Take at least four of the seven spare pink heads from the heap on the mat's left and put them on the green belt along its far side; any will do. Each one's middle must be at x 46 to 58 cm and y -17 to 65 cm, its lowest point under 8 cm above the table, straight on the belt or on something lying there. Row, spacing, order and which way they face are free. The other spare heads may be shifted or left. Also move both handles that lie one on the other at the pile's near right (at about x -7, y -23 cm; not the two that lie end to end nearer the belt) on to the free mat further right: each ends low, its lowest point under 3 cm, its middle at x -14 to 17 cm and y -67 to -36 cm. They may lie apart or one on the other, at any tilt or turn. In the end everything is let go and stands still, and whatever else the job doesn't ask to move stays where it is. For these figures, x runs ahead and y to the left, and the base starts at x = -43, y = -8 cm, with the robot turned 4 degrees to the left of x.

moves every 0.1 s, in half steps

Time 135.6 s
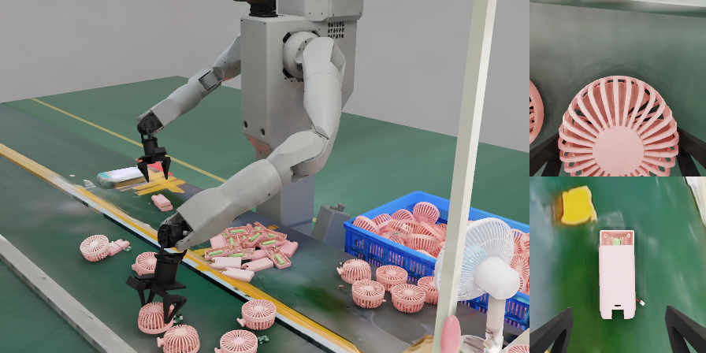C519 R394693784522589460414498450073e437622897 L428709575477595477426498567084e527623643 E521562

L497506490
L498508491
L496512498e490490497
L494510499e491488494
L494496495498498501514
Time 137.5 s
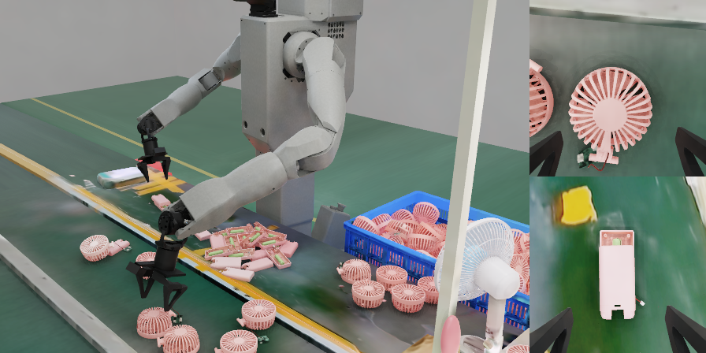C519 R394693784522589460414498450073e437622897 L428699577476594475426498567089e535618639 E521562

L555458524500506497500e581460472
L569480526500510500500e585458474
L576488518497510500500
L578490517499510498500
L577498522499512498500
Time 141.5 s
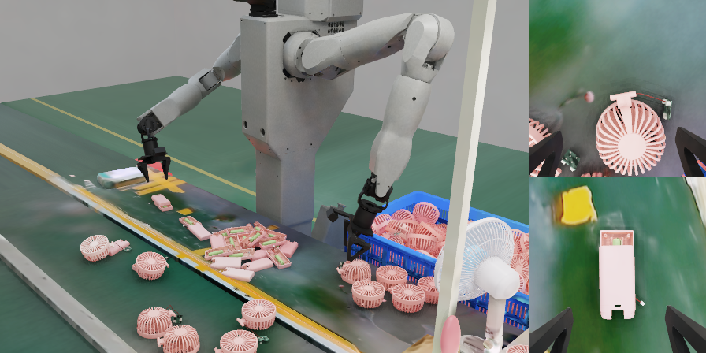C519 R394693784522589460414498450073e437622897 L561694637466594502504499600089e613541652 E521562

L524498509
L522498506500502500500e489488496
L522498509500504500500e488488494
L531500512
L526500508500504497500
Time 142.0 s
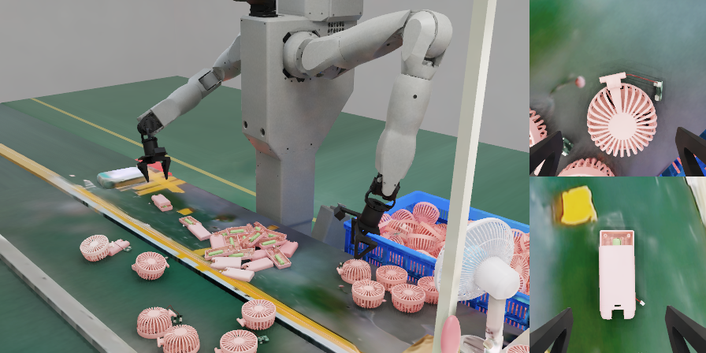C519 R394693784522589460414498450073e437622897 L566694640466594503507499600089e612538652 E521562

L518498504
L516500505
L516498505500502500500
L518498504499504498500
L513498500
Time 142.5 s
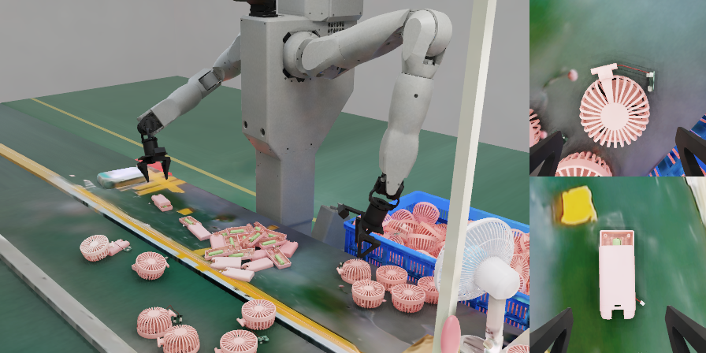C519 R394693784522589460414498450073e437622897 L569694641466594505510499599089e611537652 E521562

L506500498e490494493
Le490496493
L506500501
L506500501
hold
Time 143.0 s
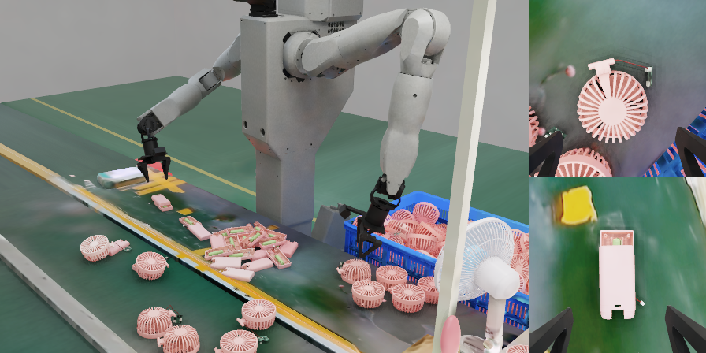C519 R394693784522589460414498450073e437622897 L570694642467594505511499599089e610538651 E521562

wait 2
L496520495
L494540492
L486554495500500503500
L482560503
L483554508
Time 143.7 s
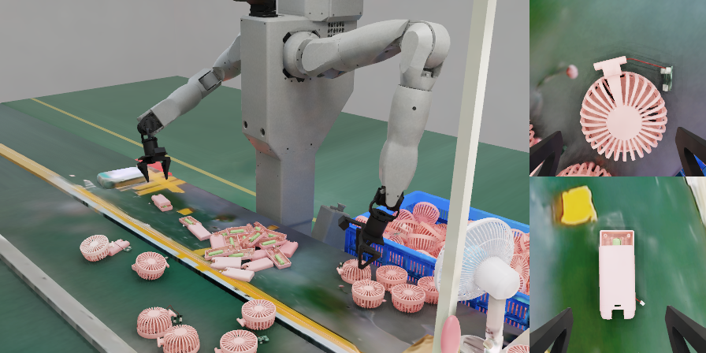C519 R394693784522589460414498450073e437623897 L569703639466594503510500599089e610546648 E521562

L486550505
L491538504
L496528505
L498522504
L498520504
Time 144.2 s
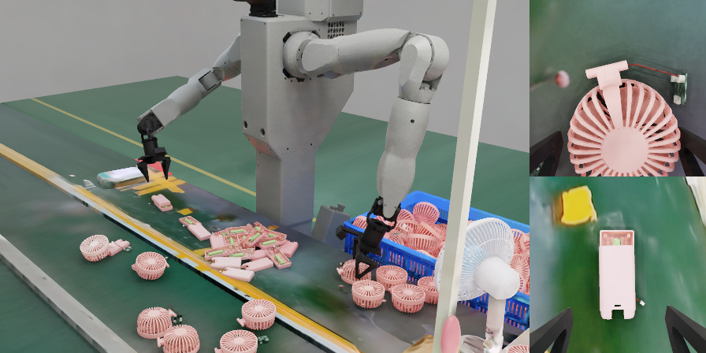C519 R394693784522589460414498450073e437623897 L567710639465594504510500600089e610553646 E521562

L498514504500500500460
L498508504500500500460
L498504501500500500460
L498504501500500500460
L500494503500500500460
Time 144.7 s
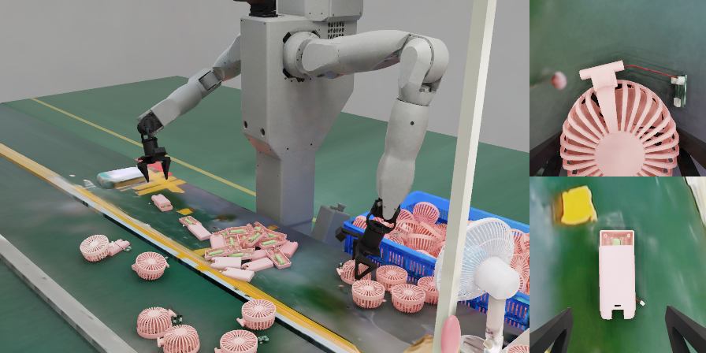C519 R394693784522589460414498450073e437622897 L567711640465594504510500600084e610553646 E521562

L498486501
L500452500
L503424500
L492410486
L475412474e489420516
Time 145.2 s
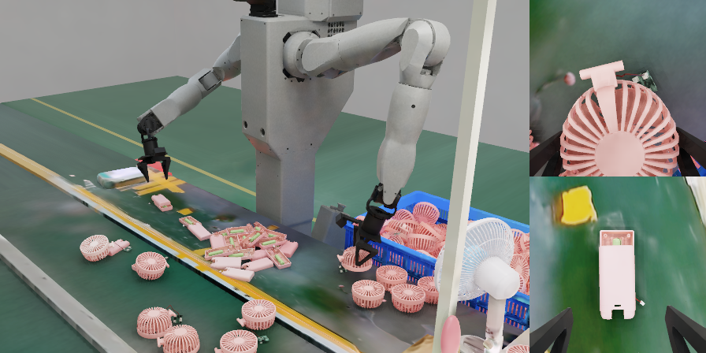C519 R394693784522589460414498450073e437622897 L566698639466594503510500600084e610543649 E521562

L477446480e488452507
L499482498
L518506514
L503502510
L495498504
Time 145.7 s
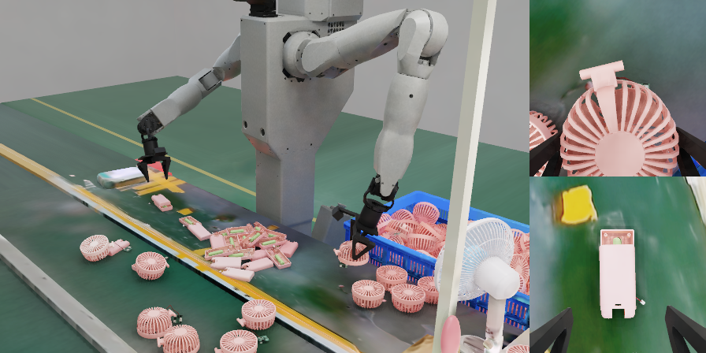C519 R394693784521589460413498450073e437622897 L564693637466594503510501600084e608537649 E521562

L497498502
hold
hold
hold
hold
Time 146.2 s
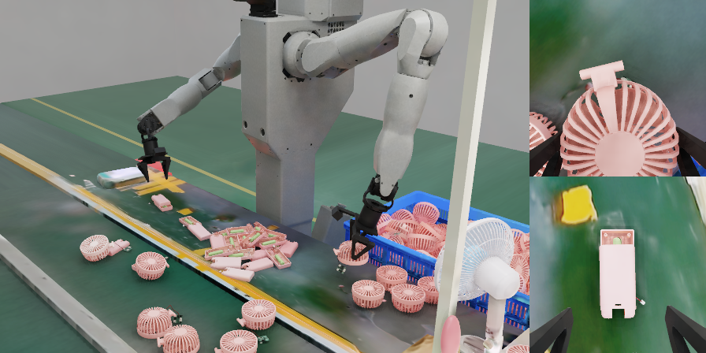C519 R394693784521589460413498450073e437622897 L564693637465594503510501599084e608538649 E521562

L474500495500496500490
L446500488500492500490
L425500484501492502490
L424502485501492502490
L428502484500490503490
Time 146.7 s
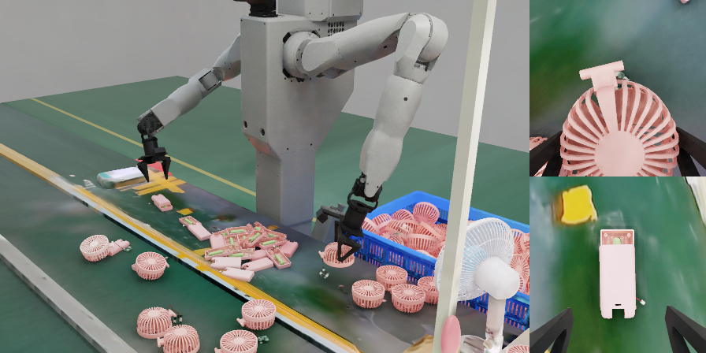C519 R394693784521589460413498450073e437623897 L551693633466594501503500600084e608542648 E521562

L428502484500490503490
L427502483500490500490
L424500482498490501490
L426500481500490503490
L427502483501492502490
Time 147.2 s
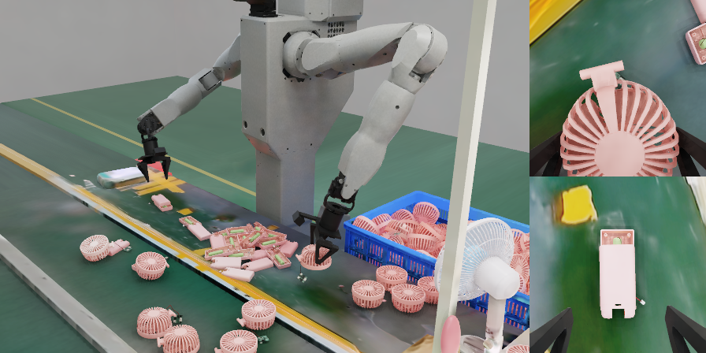C519 R394693784521589460413498450073e437623897 L534693630467594499494499600084e608550645 E521562

L426502481498492501490
L427500480498490501490
L427500483501490502490
L426502481500490503490
L424502479498490501490
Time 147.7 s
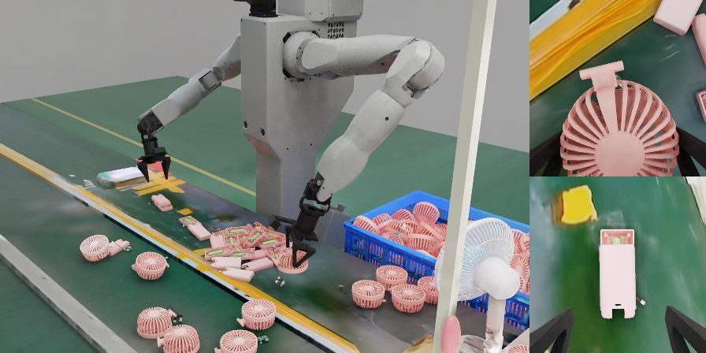C519 R394693784521589460413498450073e437623897 L517694625467594496486499599084e605561642 E521562

L425502484498490501490
L424500482500490503490
L424500482500490503490
L424500479498490501490
L424500482501490502490
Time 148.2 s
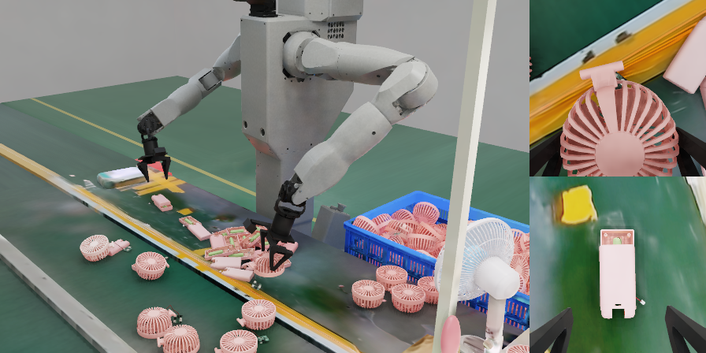C519 R394693784521589460413498450073e437623897 L499694620468594493477500597084e600575640 E521562

L422500483501490502490
L423500481500490503490
L422498483500490503490
L422498483500490503490
L424498482500492503490
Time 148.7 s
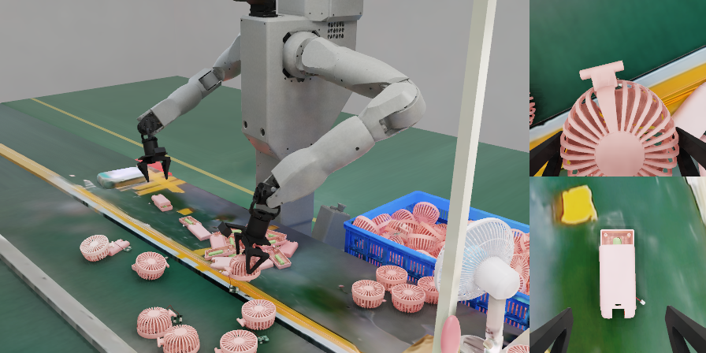C519 R394693784521589460413498450073e437623897 L482694615468594490468500595084e592589637 E521562

L422498483500492503490
L423498481500490500490e456570501
L421498482501490502490e451570502
L424506489501490502490
L438518497503490498490
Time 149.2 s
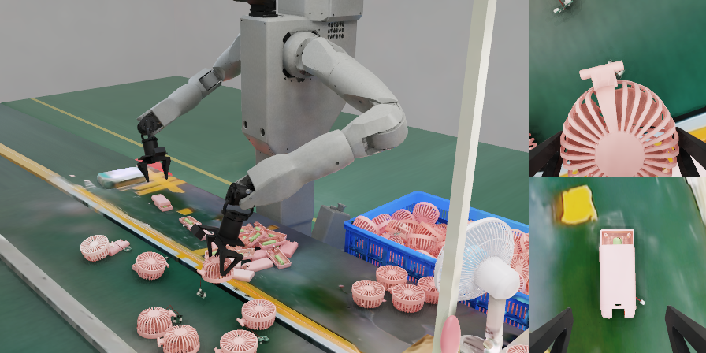C519 R394693784521589460413498450073e437623897 L465693610470594487460500592084e581603637 E521562

L424504489501490502490
L418494481500490503490
L418490477498490504490
L420494483500490503490e428524494
L422498486501490502490e425516494
